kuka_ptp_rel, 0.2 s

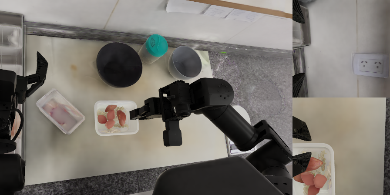R joints -28 -49 45 -114 37 -42 86, 307 -151 71, -1 12 -99, 1 99 12, 26. L joints 19 8 5 -138 9 38 -5, 491 223 208, 96 -14 -24, -14 -99 1, 95. Camera 153 204 894, 24 -43 -87, -12 -90 41

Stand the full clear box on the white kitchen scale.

R: PTP_REL {A1 0.06, A2 0.09, A3 0.55, A4 0.52, A5 1.00, A6 -0.01, A7 -0.98}
R: GRIP(26.3)
